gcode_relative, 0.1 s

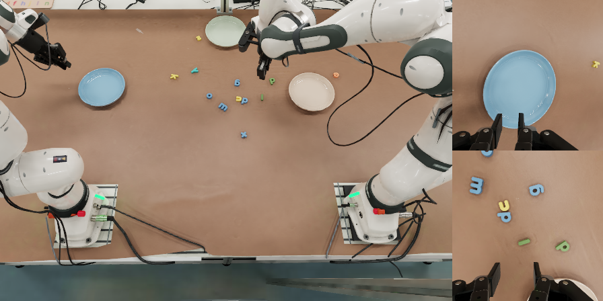R 464 -145 172, -3 -3 -100, 92 -40 -1, 46. L 514 634 161, -3 -44 -90, 2 -90 44, 24. Camera -264 29 1087, 40 -2 -92, -2 -100 1

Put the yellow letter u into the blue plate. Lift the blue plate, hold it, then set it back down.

T1 G91 G1 X-4.3 Y18.8 Z-17.0 A0.3 B-0.2 C3.1 S46.0
T2 G91 G1 X-0.8 Y6.6 Z-15.8 A-0.9 B-0.3 C-0.1 S23.2
